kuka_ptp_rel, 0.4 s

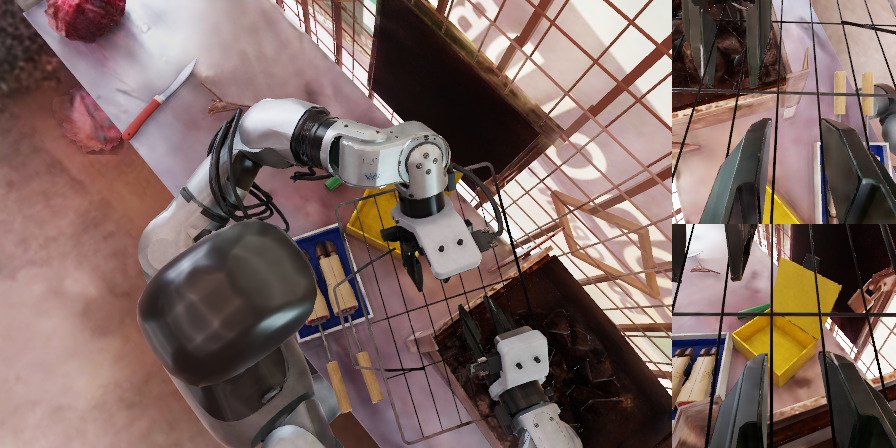R joints 64 -105 -69 -9 88 -6 60, 258 -148 244, 33 88 -35, 93 -36 -3, 27. L joints -121 32 -57 16 -51 58 -76, 230 -84 279, -27 -64 -72, -93 36 2, 27. Camera 89 -77 867, 16 20 -97, 78 -63 0

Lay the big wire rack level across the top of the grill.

R: PTP_REL {A1 -0.10, A2 -0.08, A3 0.31, A4 0.09, A5 -0.13, A6 -0.22, A7 -0.03}
R: GRIP(0.0)
L: PTP_REL {A1 -0.12, A2 0.34, A3 0.63, A4 -0.46, A5 -0.26, A6 0.41, A7 1.00}
L: GRIP(39.0)
